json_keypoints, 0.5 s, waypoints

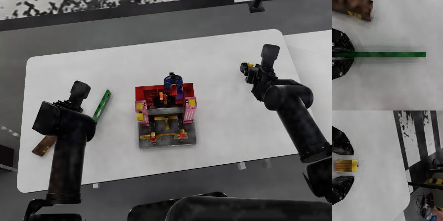R 600 -402 49, 69 -25 -68, -35 -94 -1, 38. L 482 295 35, 22 -14 -97, -53 -85 0, 10. Camera 141 58 925, 35 -7 -93, -19 -98 0
{"right": {"points": [517.4, -371.3, 130.2, 610.5, -374.8, 49.3, 590.5, -428.7, 49.0]}, "left": {"points": [455.0, 311.6, 151.0, 473.5, 282.2, 35.1, 489.6, 307.7, 35.1]}}

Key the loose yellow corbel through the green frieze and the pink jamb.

{"right": {"points": [524.7, -374.8, 117.2, 617.6, -378.0, 36.0, 597.8, -432.3, 36.0]}, "left": {"points": [455.1, 311.5, 151.0, 476.2, 286.5, 35.1, 486.8, 303.4, 35.1]}}
